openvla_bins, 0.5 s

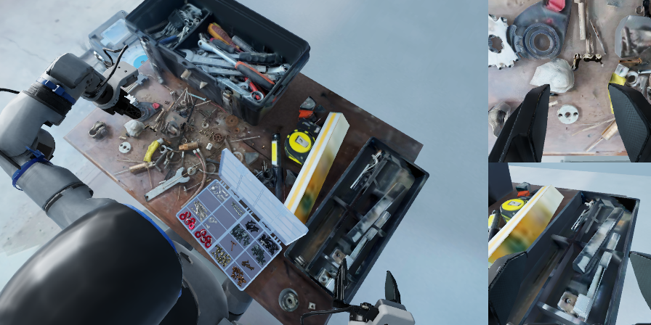R 234 207 497, 24 -79 56, 96 27 -4, 82. L -286 -131 658, 15 16 97, 83 51 -21, 44. Camera 680, 0 -32 -95

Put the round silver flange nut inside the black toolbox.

128 128 128 128 128 128 255 106 162 141 105 108 126 139
